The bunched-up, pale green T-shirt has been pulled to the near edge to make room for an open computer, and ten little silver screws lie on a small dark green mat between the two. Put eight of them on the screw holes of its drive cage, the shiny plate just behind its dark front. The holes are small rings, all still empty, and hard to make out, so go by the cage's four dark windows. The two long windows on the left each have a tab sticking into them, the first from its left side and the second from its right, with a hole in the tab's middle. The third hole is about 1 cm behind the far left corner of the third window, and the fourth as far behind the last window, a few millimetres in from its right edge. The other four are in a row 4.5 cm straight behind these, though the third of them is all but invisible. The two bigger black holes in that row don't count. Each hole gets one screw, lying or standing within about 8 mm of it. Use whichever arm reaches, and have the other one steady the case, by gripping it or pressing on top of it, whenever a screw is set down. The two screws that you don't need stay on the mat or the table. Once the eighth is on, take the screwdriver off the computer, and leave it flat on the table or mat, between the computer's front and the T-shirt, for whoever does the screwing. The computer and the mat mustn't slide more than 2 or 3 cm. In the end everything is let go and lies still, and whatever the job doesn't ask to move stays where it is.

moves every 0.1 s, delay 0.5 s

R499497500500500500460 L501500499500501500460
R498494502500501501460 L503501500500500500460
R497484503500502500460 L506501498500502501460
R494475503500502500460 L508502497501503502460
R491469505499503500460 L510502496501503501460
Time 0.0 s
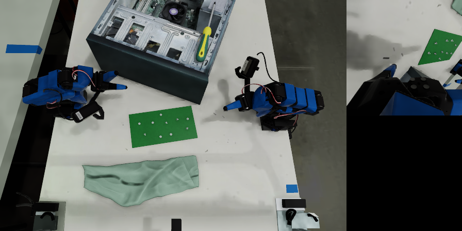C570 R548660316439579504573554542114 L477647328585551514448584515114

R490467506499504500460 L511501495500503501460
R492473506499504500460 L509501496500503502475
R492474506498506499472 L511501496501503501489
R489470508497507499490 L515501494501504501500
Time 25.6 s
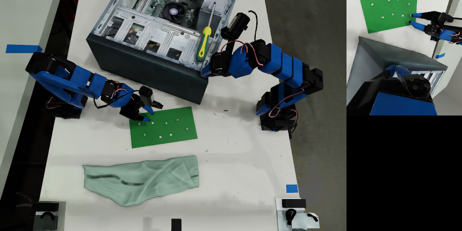C570 R523626326436576512577563511000 L494658311559580489459517410016

R501509502499501495500 L498508498501502501500
R501509502499501495500 L498510499501501502500
R501509502499501496500 L499508499
R501508502499501496500 L499504498
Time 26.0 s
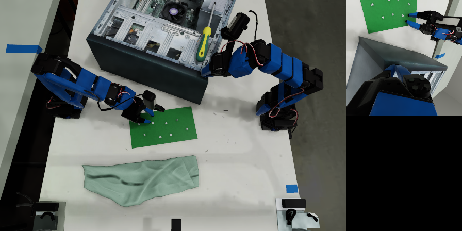C570 R523626326436576512577563511000 L494662311556582489459517410016

R502509502499501495500 L498502498
R501509502499501496500 L499501499
R501508502499501496500 L499501499
R502509502499501495500 L498502498
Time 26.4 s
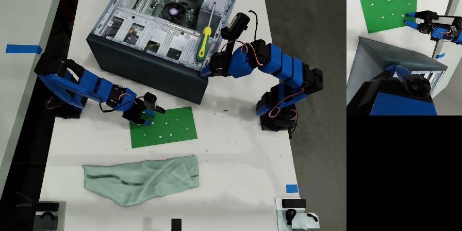C570 R523626326436576512577563511000 L494665311555583490459516410016

R502509502499501495500 L499501498
R501509502499501496500
R501508503499501496500
R502509502499501495500
R501508502499501496500
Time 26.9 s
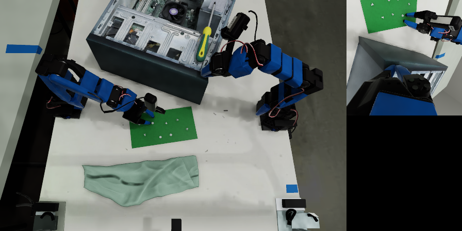C570 R523626326436576512577563511000 L494666311555583490458516410016

R501508502499501496500
R501509502499501496500
R501508502499501496500
R502509502499501495500 L502504499500501501500
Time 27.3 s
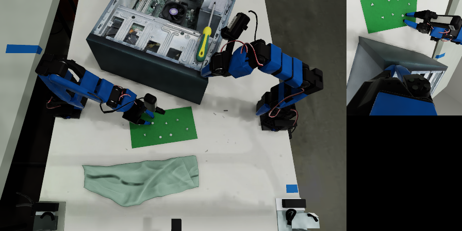C570 R523626326436576512577563511000 L494666310555583489458516411016

R502509503499501495500 L504508497
R501509502499501496500 L505505497
R501508502499501496500 L503503498
R502509502499501495500 L501502499500501500483
R501509502499501496500 L500502499500500500483
R501509502499501496500 L500502500500500500492
R502509502499501495500 L500501500500500500495
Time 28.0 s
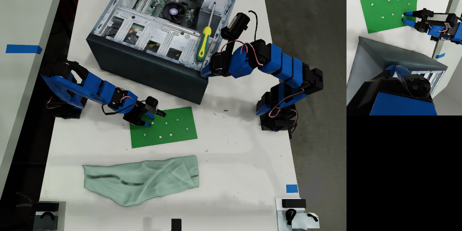C570 R523626326436576512577563511000 L494668310553584489457516411016

R502509502499501495500 L499501500500500501495
R501509502499501496500 L499501500500500501495
R501509502499501496500 L499497500
R502509502499501495500 L500492500
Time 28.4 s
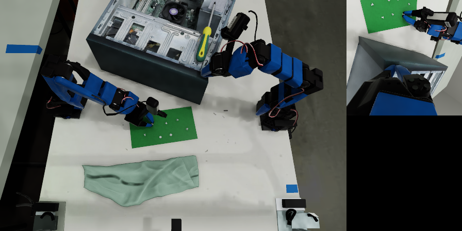C570 R523626326436576512577563511000 L495668309555583489456517412005

R502509502499501495500 L500481501500499498495
R502509502499501495500 L501471502499498496495
R501509502499501496500 L503459507498496494495
R501508502499501496500 L503451513498494492495
R502509502499501495500 L505447521498490490495
R502509502499501495500 L504448527499488491495
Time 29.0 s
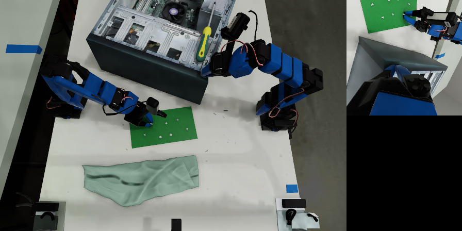C570 R523626326436576512577563511000 L494667310553584489456516412005

R501509502499501495500 L503451533499485492495
R501509502499501496500 L502454538499482492495
R501508502499501496500 L501461541500481493495
R501509502499501495500 L501466543500481495495
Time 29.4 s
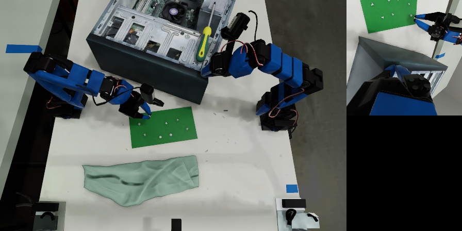C570 R523626326436576512577563511000 L494652312558581491461517410005

R501508502499501496500 L500476540500482498495
R501508502499501496500 L500482537500484498495
R501509502499501496500 L499486530500487498495
R501509502499501496500 L499490531500487498495
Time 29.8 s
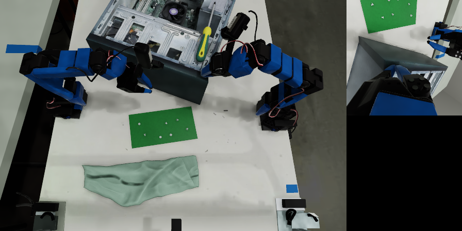C570 R523626326436576512577563511000 L495633326566575503483519403005

R502509502499501495500 L499493536500486499495
R502509502499501495500 L498493534500487499495
R501509502499501495500 L498496533501488498495
R502509502499501495500 L498501535501487498495
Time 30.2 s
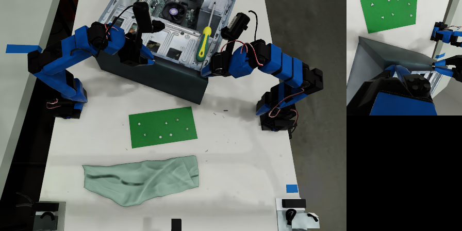C570 R523626326436576512577563511000 L495625341565574519506519402005

R501509502499501496500 L499501534500488498495
R501508502499501496500 L499498523501492498495
R501509502499501495500 L498500518501494498495
R501509502499501496500 L498503518501494498495
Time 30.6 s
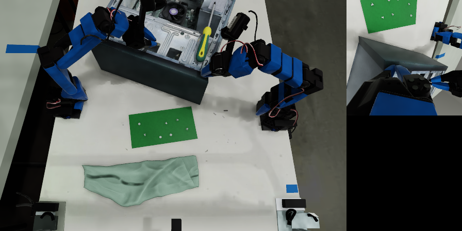C570 R523626326436576512577563511000 L496623354561574529523519405005

R501508502499501496500 L498503518501494498495
R502509502499501495500 L498500515501495498495
R502509502499501495500 L498499512501496498495
R501509502499501496500 L498498511501496498495
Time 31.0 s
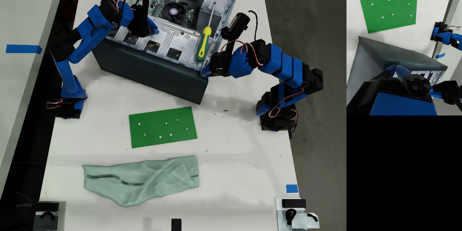C570 R523626326436576512577563511000 L496625365557574536534519408005

R501508502499501496500 L499496508502497497495
R502509502499501495500 L498497508502497498495
R502509503499501495500 L498500508501497499495
R501508502499501496500 L497501510501497499495
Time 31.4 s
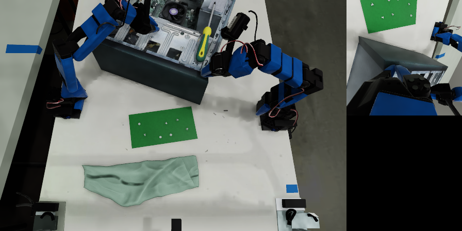C570 R523626326436576512577563511000 L495629370554575539539519410005

R501508502499501496500 L498499509501497498495
R501509502499501496500 L498497506501498498495
R501509502499501496500 L498495504501498498495
R502509502499501495500 L498494504502498497495
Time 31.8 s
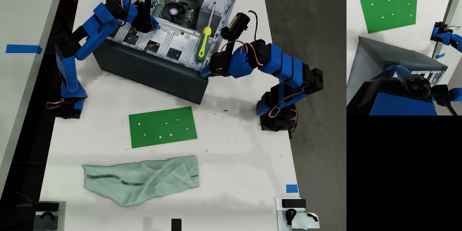C570 R523626326436576512577563511000 L496629372554574540541519411005

R502509502499501495500 L498494504502498497495
R501508502499501496500 L497495503
R501509502499501496500 L498497502
R501508502499501496500 L499498501
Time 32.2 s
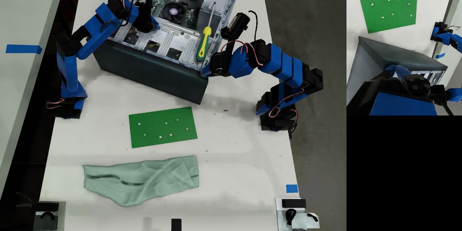C570 R523626326436576512577563511000 L496631373552575540542518411005

R502509502499501495500
R502509503499501495500
R501509502499501496500
R501508502499501496500
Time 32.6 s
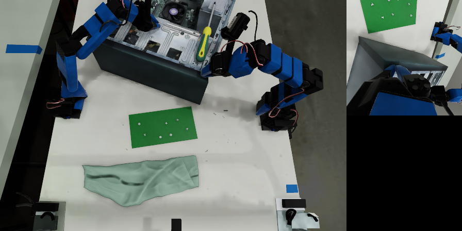C570 R523626326436576512577563511000 L496630374553574542543519412005

R502509502499501495500
R501509502499501495500
R501509502499501496500 L500504501499500501495
R501508502499501496500 L500507501
